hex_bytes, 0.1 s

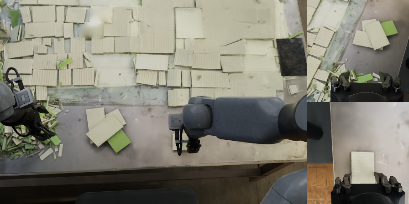R 117 1234 282, -1 100 0, -4 0 100, 57. L -304 1119 307, 24 96 11, 38 1 -92, 73. Camera 1251, 0 95 32, 100 0 0

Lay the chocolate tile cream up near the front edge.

8008008007FB8117F82FB8008008008008008002C6
